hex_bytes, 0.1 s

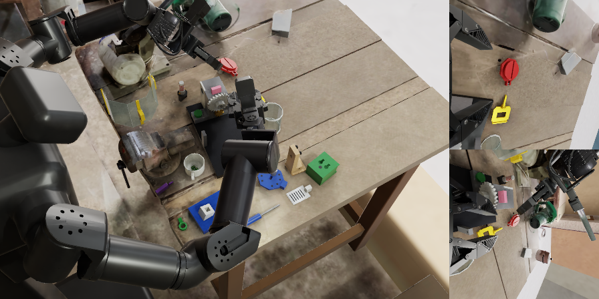R 59 1073 895, -8 45 89, 98 -13 15, 44. L -33 1131 1078, 52 83 22, 61 -18 -77, 103. Camera 1211, 0 84 55, 100 0 0

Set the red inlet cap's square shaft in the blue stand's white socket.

8008008008008008008F88187F78598267F985700F
